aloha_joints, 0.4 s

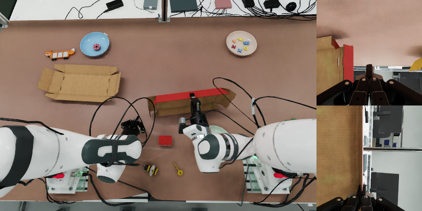R joints 99 12 -16 -149 -97 105 70, 297 -128 186, 98 11 -18, 17 2 98, 4. L joints 59 -7 -141 -158 100 133 16, 208 152 93, 79 -21 -57, 24 97 -3, 0. Camera -12 26 938, 33 2 -94, -1 -100 -2
[1.029, -0.127, -2.456, -2.755, 1.751, 2.320, 0.275, 0.00, 1.727, 0.209, -0.280, -2.607, -1.689, 1.840, 1.219, 0.04]

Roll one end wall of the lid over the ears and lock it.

[1.047, -0.140, -2.413, -2.748, 1.817, 2.349, 0.257, 0.00, 1.728, 0.241, -0.264, -2.598, -1.677, 1.839, 1.240, 0.00]
